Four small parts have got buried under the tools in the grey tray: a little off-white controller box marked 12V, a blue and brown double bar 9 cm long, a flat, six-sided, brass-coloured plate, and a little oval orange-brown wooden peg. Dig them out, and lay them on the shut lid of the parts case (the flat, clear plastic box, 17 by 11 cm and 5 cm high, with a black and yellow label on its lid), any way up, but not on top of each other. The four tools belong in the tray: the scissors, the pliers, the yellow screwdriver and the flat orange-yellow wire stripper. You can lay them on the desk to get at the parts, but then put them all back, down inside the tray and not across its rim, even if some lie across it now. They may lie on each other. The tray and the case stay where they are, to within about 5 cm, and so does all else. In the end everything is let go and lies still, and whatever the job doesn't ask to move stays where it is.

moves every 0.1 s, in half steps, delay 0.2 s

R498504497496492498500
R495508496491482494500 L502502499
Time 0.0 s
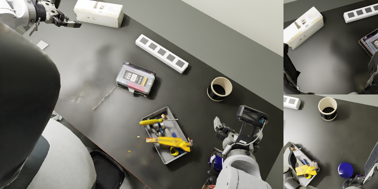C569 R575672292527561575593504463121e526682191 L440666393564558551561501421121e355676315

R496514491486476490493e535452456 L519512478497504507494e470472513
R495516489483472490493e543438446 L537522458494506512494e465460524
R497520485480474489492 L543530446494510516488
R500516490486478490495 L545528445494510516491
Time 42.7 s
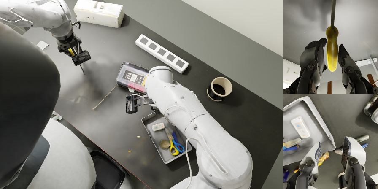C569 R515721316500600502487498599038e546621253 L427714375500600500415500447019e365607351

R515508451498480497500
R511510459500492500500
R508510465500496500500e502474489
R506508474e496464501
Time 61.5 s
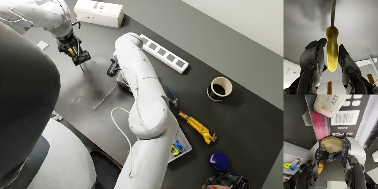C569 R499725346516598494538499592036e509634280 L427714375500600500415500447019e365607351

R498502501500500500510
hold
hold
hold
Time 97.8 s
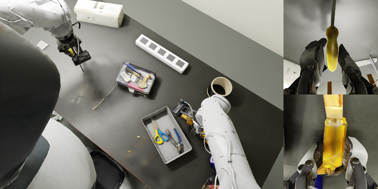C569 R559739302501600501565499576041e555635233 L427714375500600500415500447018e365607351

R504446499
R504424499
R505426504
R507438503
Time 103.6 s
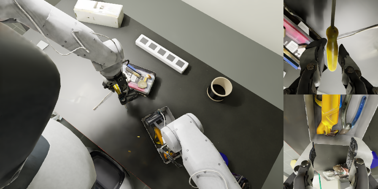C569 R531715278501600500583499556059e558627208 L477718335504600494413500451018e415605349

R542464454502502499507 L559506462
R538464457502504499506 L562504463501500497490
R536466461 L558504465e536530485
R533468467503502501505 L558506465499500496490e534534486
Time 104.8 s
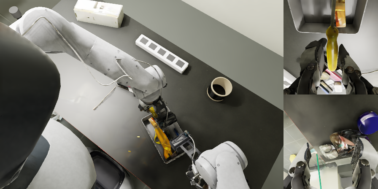C569 R548700257500600500583500555075e550627178 L514722313511599495413507450018e441619333

R517484486 L554516465
R517484486 L555524467499498498490e532554451
R514488488 L544522472e523552460
R512488489 L521542481
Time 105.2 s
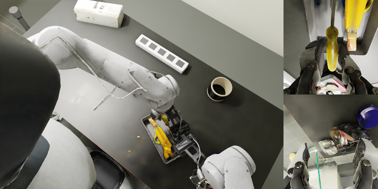C569 R551697254500600499583500555079e548628175 L526724306512599496414508450018e448627325

R512488489 L507564493
R510490493 L497554499
R509490492 L497534499
R509490489 L499524503e495528496
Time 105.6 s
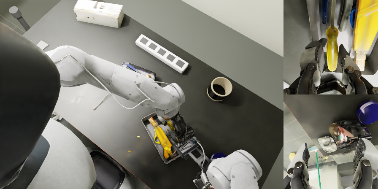C569 R553696252501600500584499555079e547629173 L529734304512599494414508449018e451636319

R508492487497502499505 L497518499e493524500
R505496487497500499505 L498510494
R504496485 L500504500500500500514
R504496488 L499502503502502499509
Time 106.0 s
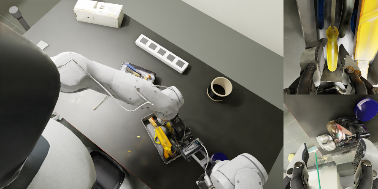C569 R555694251501600502584498555083e546628171 L529737304512599495414508449018e450640317

R503496491 L500498500500502500507
R504496492 L498496501
R504496492 L499486503
R504496492 L499478503
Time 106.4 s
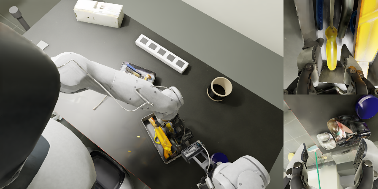C569 R556693249501600501583498555083e545627170 L529737304512599494414508450027e450640318

R504498495 L502458503e490488524
R502498496 L501444504e487482531
L488438511499500496506
L471440522501500494506
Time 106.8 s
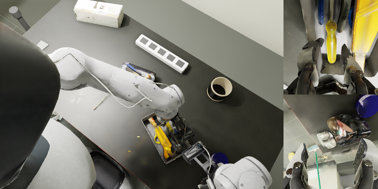C569 R556693249501600501584499555083e545627170 L528730304512599495414508450027e448637322

L468448527
L462454529502502496513
L452458533504502495512
L452462533502500496507
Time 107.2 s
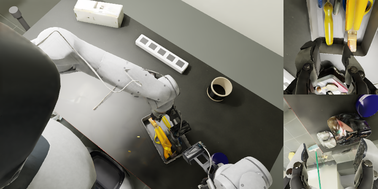C569 R556693248501600501584499555083e545627170 L522720308515599495414510450037e441631333

L454462532502500496512e445486547
L451462534504500495511e440488546
L454466529501500494506
L453464530502502496511
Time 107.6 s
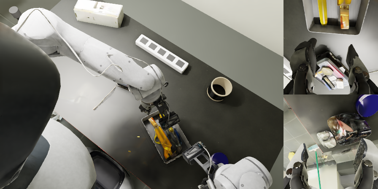C569 R556693248501600501584499555083e545627170 L512713315518598497415514450053e430626343

L452460536504500495511
L455464533504500495507
L454464532502502496512
L452464533502500496511e435490525
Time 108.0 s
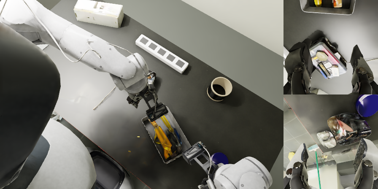C569 R556693248501600501584499555083e545627170 L502706321520598498415517450064e418622350

L457466532504500495506e437494521
L472480516
L477484513501500497511
L477480516501500497511
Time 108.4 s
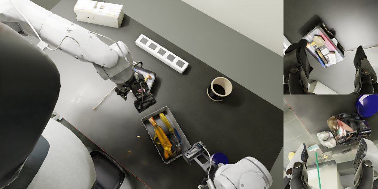C569 R556693248501600501584499555083e545627170 L494700326523597500415520450074e408620354

L480482516502500499507
L484484511
L485486510
L488488511501502497500
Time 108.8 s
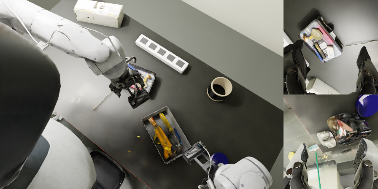C569 R556693248501600501584499555083e545627170 L490697329524597500416520450085e402618355

L490492507
Re502490503 L492492506
Re502490503 L492490506
R499504498 L492490506
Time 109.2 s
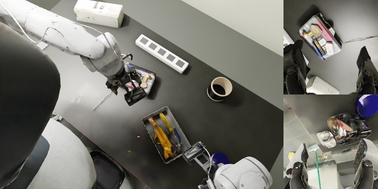C569 R556692249502600501584498555083e545626170 L488696330524597500416521451085e399618355

L493494505
L497496502
hold
hold
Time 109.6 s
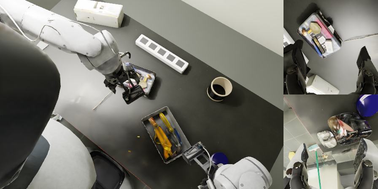C569 R556693248501600500584499555083e545626170 L487695331525597500416521451085e398617355

hold
hold
hold
hold
